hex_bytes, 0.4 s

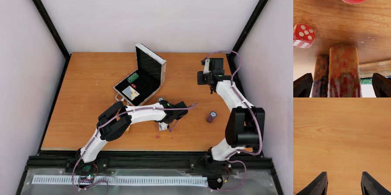R 300 790 615, -2 73 69, 100 -3 6, 39. L 60 903 468, -17 78 61, -97 -2 -25, 72. Camera 952, -1 85 52, 100 1 0

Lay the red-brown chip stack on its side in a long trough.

7E57FF80A8037EA8028C37FD80080A800800800313
